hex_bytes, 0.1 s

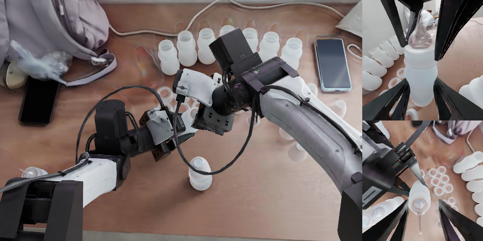R -27 684 331, -55 82 15, 25 -1 97, 58. L -62 740 327, 82 38 43, 39 20 -90, 45. Camera 839, -9 91 42, 100 10 0

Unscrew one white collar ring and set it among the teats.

8067FD8027F37FF7FB678800800800800800800FF5
